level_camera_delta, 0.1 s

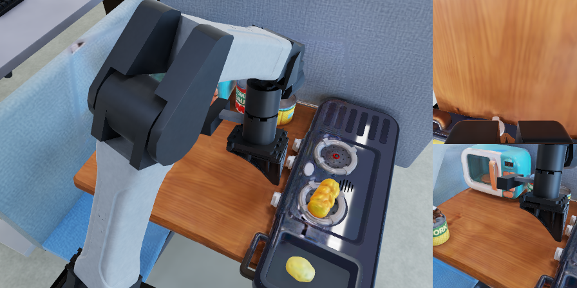R 113 531 326, -2 97 -26, 39 24 89, 0. Camera 577, 0 79 61, 100 0 0

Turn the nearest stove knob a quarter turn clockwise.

R499509497498501502500
